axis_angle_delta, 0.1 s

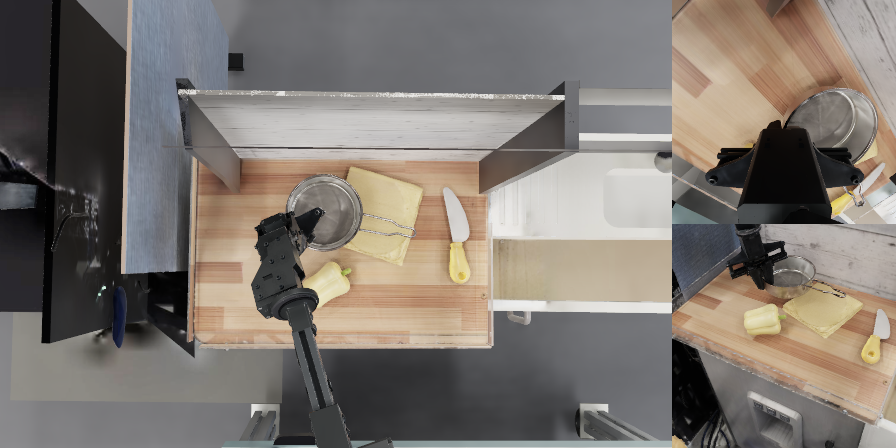R 356 105 55, 8 -11 -99, 77 -63 14, 5. Camera 323 63 1051, 5 0 -100, 2 -100 0

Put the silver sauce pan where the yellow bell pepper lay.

position: -0.6 1.3 0.4; rotation: 0.05 -0.09 0.99 10.5; gripper: 0.0
